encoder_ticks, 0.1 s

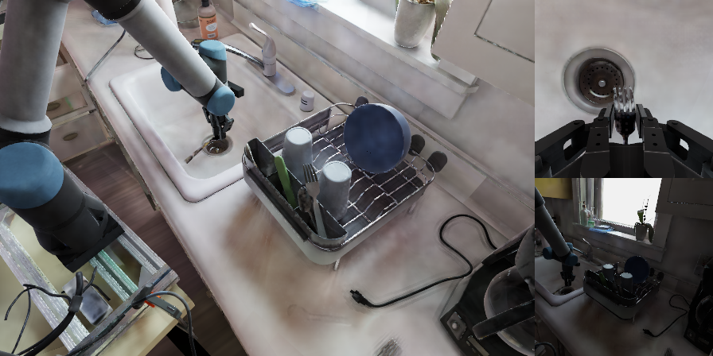R joints -187 -53 116 -145 -95 -4, 510 49 -102, -14 -7 -99, -4 -100 8, 24. Camera 5 -588 683, 47 39 -79, 64 -77 0
-81,1450,3365,394,965,2002,24

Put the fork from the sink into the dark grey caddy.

-123,1268,3524,235,891,2068,0
